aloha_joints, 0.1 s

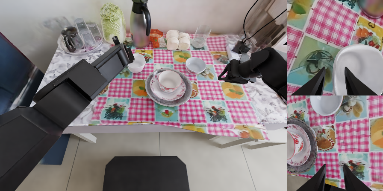R joints -28 52 38 -102 -73 -39 65, 546 -316 163, 31 21 -93, -12 -96 -26, 30. L joints 46 -7 -48 50 62 43 -38, 738 118 67, 52 -4 -85, 30 -93 23, 34. Torso joints 40. Base. Camera 218 25 591, 50 -1 -87, 0 -100 1
[0.810, -0.116, -0.842, 0.864, 1.090, 0.749, -0.660, 0.34, -0.484, 0.903, 0.662, -1.774, -1.283, -0.673, 1.138, 0.30, 0.040, 0.000, 0.000, 0.000]

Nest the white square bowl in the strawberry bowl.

[0.808, -0.116, -0.842, 0.864, 1.090, 0.749, -0.660, 0.34, -0.484, 0.903, 0.662, -1.774, -1.283, -0.673, 1.138, 0.31, 0.040, 0.000, 0.000, 0.000]
